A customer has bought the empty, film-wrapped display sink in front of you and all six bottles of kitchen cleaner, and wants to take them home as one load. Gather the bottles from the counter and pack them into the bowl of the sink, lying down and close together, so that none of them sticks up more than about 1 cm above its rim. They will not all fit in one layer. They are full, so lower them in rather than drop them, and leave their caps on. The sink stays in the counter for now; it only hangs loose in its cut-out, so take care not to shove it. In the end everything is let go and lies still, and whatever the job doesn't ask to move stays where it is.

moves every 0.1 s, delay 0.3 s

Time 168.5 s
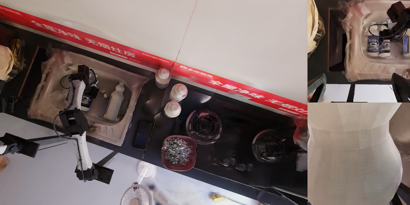C584 R390804297482597482594512468084 L335709283514589543595499470098

R511422496514503488514
R519430494514504487508
R526436496514505487500
R547452511521507488500
R565465526528509488500
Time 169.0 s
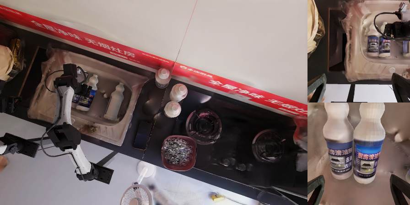C584 R387768299484598507595518473098 L335709283514589543595499470098

R581484534530511488500
R589492542533512487500
R585495542534510486500
R579492540535508486500
R574486536537506486500
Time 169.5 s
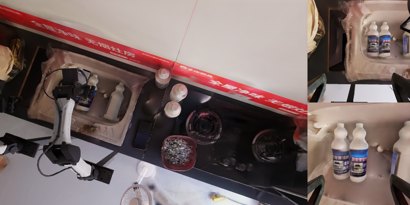C584 R406753302491594534593520469098 L335709283514589543595499470098

R571480533538506486500
R571477526537506484500
R571474521536507483500
R569473513535508481500
R568473507534509481500
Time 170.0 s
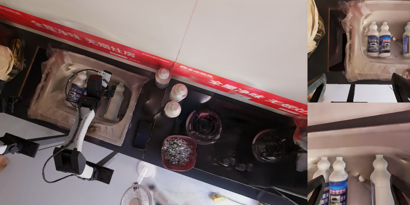C584 R430756309502580560593521469098 L335709283514589543595499470098

R566477499532510480500
R565480493531511480500
R563486484529512480500
R561490478527512480500
R559487471526514479500
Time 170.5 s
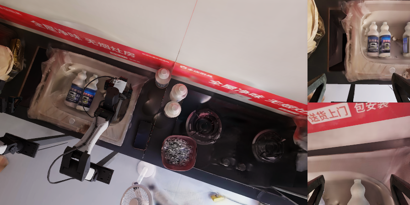C584 R453756308517557581593518468098 L335709283514589543595499470098

R557485465525515478500
R555477461525516477500
R555471459525517475500
R554469478522516478500
R552470498519515481500
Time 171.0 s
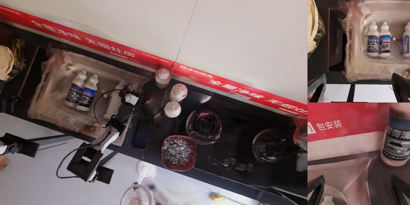C584 R474757297536531588591509460098 L335709283514589543595499470098

R536474505514511486500
R522478502510509490500
R513488491507508494500
R511495489505508497500
R511497489504508498500
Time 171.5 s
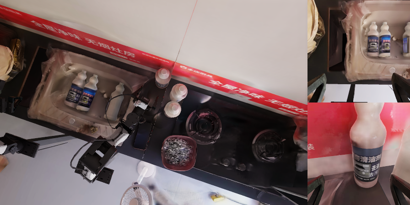C584 R491749295548504587588500452098 L335709283514589543595499470098

R510499490504508498500
R510499490503508498500
R510499490503508498500
R510499490503508498500
R510499490503508498500
R511499489504508498500
R509500490503508499500
R506502492502506499500
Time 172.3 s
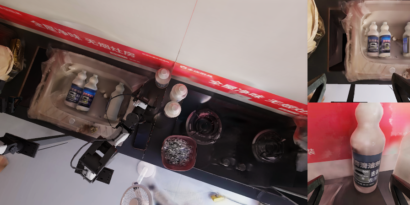C584 R491748295549503587587499451098 L335709283514589543595499470098

R504503493502505500500
R504503493501504500500
R504504494501504500500
R503505494501503501500
R503505494501503501500
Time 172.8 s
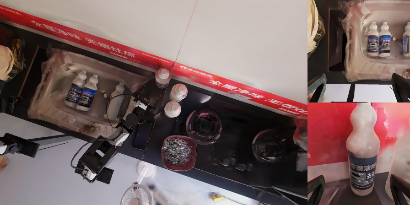C584 R492747294552500586586498448098 L335709283514589543595499470098

R503505494501503501500
R503505494501503501500
R502505494501503501500
R502505495500503501500
R502505495
R502505495
R502505495
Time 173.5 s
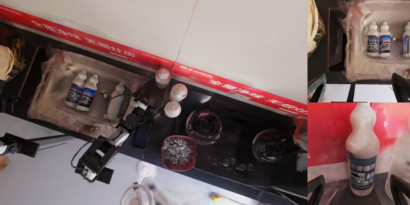C584 R492746294552499585585498448098 L335709283514589543595499470098

R514513507499504503500
R527522519498505505500
R534524534499504505500
R534523540499503505500
R528519535499503504500
R524517528499503504500
